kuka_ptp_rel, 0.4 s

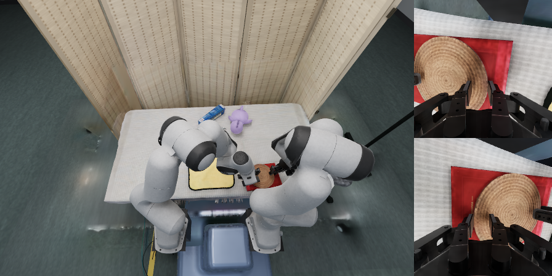R joints -15 1 -11 -164 31 149 68, 267 -351 38, -7 34 -94, -19 92 34, 26. L joints -36 25 -15 -142 50 184 24, 242 -209 34, 7 -32 -94, -20 92 -33, 26. Camera -172 40 1135, 53 1 -85, 0 -100 -1

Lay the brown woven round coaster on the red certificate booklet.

R: PTP_REL {A1 -0.02, A2 -0.08, A3 0.01, A4 -0.05, A5 -0.06, A6 0.07, A7 -0.04}
R: GRIP(26.5)
L: PTP_REL {A1 -0.35, A2 -0.04, A3 0.33, A4 -0.01, A5 0.12, A6 0.09, A7 -0.19}
L: GRIP(26.8)
